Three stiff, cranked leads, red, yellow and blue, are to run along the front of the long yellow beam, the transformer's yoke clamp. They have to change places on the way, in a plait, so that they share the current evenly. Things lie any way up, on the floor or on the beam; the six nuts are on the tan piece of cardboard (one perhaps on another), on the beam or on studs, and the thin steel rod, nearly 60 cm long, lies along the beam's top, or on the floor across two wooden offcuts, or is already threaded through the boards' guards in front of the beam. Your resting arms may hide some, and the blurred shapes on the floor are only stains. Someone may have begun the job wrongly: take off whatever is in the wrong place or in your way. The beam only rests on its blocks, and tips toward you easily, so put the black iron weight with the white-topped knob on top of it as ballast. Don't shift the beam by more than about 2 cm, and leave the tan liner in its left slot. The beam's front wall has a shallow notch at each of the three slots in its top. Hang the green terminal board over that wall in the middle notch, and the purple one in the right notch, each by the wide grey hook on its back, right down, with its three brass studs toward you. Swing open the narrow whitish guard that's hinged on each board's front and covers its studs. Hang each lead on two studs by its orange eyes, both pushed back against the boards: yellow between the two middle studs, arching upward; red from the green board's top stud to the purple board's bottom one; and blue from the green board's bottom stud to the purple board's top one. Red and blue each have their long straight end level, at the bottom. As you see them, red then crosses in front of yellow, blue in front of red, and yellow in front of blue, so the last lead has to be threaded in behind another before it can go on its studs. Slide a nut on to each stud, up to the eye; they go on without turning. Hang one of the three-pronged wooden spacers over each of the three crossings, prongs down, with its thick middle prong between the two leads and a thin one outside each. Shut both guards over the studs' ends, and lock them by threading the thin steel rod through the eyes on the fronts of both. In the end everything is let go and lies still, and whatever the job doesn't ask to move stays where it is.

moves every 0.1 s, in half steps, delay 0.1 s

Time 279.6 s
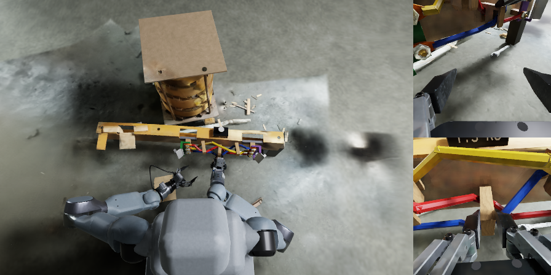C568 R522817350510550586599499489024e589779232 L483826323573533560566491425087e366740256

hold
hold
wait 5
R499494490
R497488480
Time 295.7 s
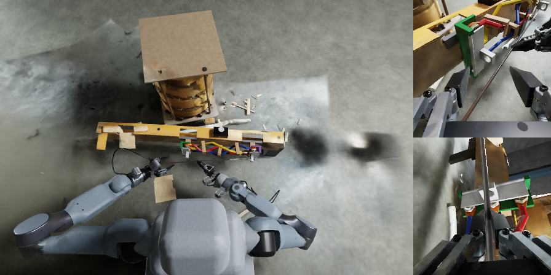C568 R486814336425518563499403526009e611763237 L453795329570548553561499420054e355704235

R525496489
R526500495
R526502497
R526502499
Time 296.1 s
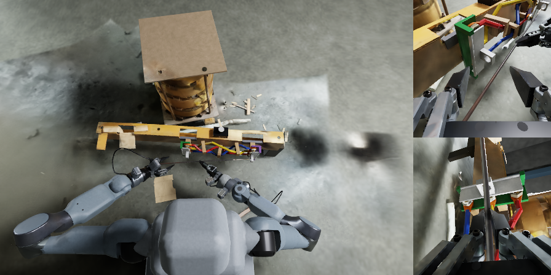C568 R491813335425518564498403525009e613760236 L453795329570548553561499420054e355704235

R528504500
R530504500
R550506501
R568506502
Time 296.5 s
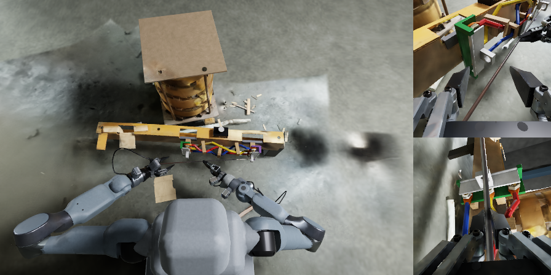C568 R495812336425517564498403524009e616757235 L453795329570548553561499420054e355704235

R554510503
R552510503
R562506500
R554510503
